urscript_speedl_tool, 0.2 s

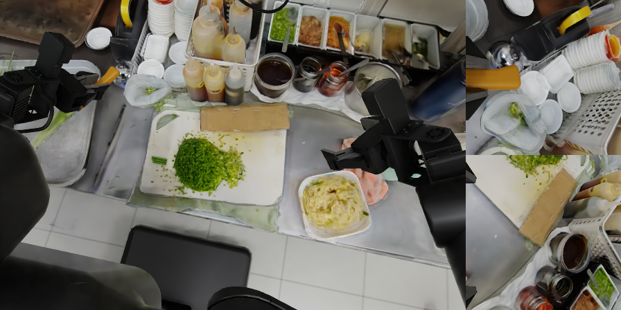R 220 572 216, -35 80 48, 79 -1 61, 100. L -325 631 377, 35 73 59, 75 15 -64, 29. Camera 753, 0 95 30, 100 0 0

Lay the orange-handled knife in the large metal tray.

speedl(in_tool([0.093, -0.041, 0.154, 0.38, -0.33, -0.86]), a=5) # right
rq_move(16) # right
speedl(in_tool([-0.048, -0.252, 0.048, 0.71, -0.12, -0.78]), a=5) # left
rq_move(255) # left
